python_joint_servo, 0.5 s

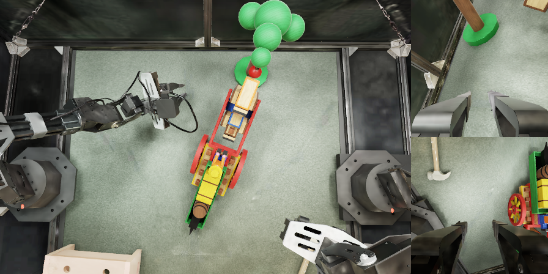R joints 23 -15 15 -8 91 -45, -77 -203 254, 12 5 -99, 32 94 8, 32. L joints 33 13 44 2 -25 34, 264 70 69, 45 -72 -52, -86 -18 -48, 18. Camera 14 -3 861, 15 1 -99, 1 -100 0
right.servo_j([0.408, -0.270, 0.261, -0.147, 1.594, -0.793])
right.gripper.move(0.032)
left.servo_j([0.569, 0.221, 0.764, 0.041, -0.431, 0.599])
left.gripper.move(0.018)

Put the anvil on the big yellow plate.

finish()
